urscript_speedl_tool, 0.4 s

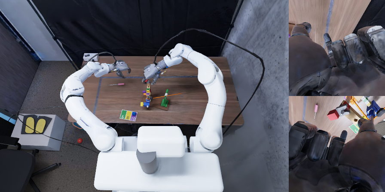R 10 1028 673, -3 100 3, 98 3 -17, 34, tips -54 -143 239, -49 -186 239, -25 -147 137, -3 -149 133, 15 -155 126. L -173 1089 793, -2 98 17, 57 -13 81, 34, tips -73 145 227, -73 187 228, -35 153 129, -16 156 127, 5 164 120. Camera 1321, -2 88 48, 100 2 0

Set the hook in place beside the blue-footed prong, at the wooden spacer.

speedl(in_tool([0.003, -0.001, -0.005, 0.00, 0.01, 0.00]), a=5) # right
rq_move(157) # right
set_thumb([0.000, 0.000, 0.000]) # right
set_index([0.000, 0.000, 0.000]) # right
set_middle([0.000, 0.000, 0.000]) # right
set_ring([0.000, 0.000, 0.000]) # right
set_little([0.000, 0.000, 0.000]) # right
speedl(in_tool([0.062, -0.005, 0.087, 0.08, -0.03, -0.45]), a=5) # left
rq_move(156) # left
set_thumb([0.000, 0.000, 0.000]) # left
set_index([0.000, 0.000, 0.000]) # left
set_middle([0.000, 0.000, 0.000]) # left
set_ring([0.000, 0.000, 0.000]) # left
set_little([0.000, 0.000, 0.000]) # left
